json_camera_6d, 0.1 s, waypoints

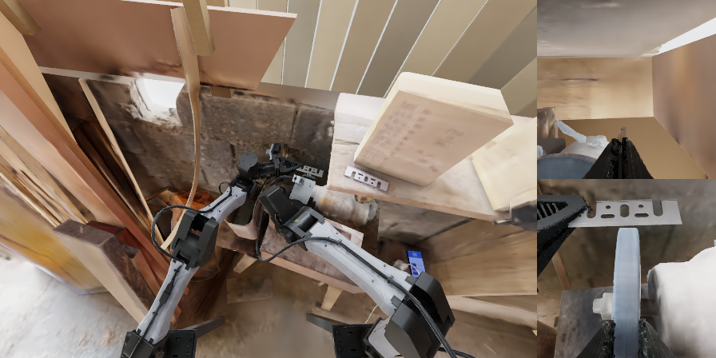R 107 47 687, 34 -37 87, 92 33 -21, 15. L 109 -50 768, 99 -16 2, -6 -48 -87, 4. Camera 785, 1 -50 -87
{"right": {"position": [0.107, 0.047, 0.687], "rotation": [0.206, -0.867, -0.453, 0.919, 0.330, -0.214], "gripper": 0.015}, "left": {"position": [0.109, -0.050, 0.768], "rotation": [-0.152, -0.862, 0.484, -0.057, -0.481, -0.875], "gripper": 0.004}}

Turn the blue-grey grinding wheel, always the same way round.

{"right": {"position": [0.104, 0.058, 0.676], "rotation": [0.204, -0.876, -0.437, 0.917, 0.328, -0.229], "gripper": 0.039}, "left": {"position": [0.105, -0.051, 0.780], "rotation": [-0.181, -0.842, 0.508, -0.040, -0.510, -0.859], "gripper": 0.000}}
